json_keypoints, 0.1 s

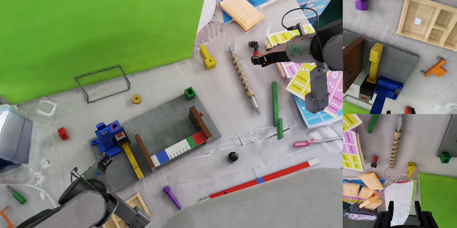R 422 -284 245, 50 8 -86, -16 99 0, 38. L 322 200 115, 47 4 -88, -44 88 -19, 37. Camera 117 64 928, 32 -11 -94, -32 -95 0
{"right": {"points": [361.3, -294.0, 347.7, 426.5, -313.0, 244.5, 417.2, -255.6, 244.5]}, "left": {"points": [265.1, 195.4, 220.9, 309.2, 225.4, 109.7, 334.1, 175.5, 120.6]}}

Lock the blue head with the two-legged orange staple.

{"right": {"points": [361.3, -294.0, 347.7, 426.5, -313.0, 244.6, 417.2, -255.5, 244.6]}, "left": {"points": [273.4, 215.6, 231.9, 305.4, 237.9, 114.8, 336.2, 190.7, 128.6]}}
